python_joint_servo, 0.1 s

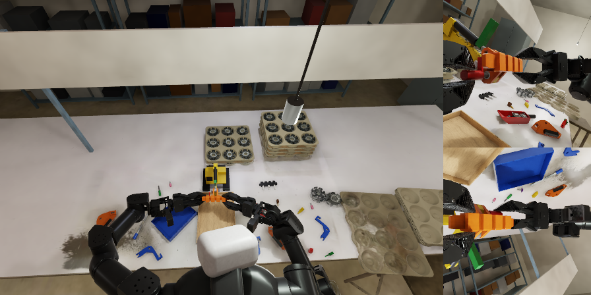R joints -3 -27 9 -117 28 -25 46, 444 -18 250, 47 86 -22, 42 0 91, 28. L joints -60 55 -83 -71 -11 -58 6, 474 83 216, 22 -97 -10, -39 1 -92, 15. Camera -57 16 1258, 64 -3 -77, -5 -100 0
right.servo_j([-0.050, -0.478, 0.163, -2.036, 0.484, -0.434, 0.802])
right.gripper.move(0.028)
left.servo_j([-1.054, 0.954, -1.442, -1.235, -0.186, -1.018, 0.099])
left.gripper.move(0.015)

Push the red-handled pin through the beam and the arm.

right.gripper.move(0.000)
left.servo_j([-1.052, 0.956, -1.442, -1.253, -0.183, -1.006, 0.096])
left.gripper.move(0.000)
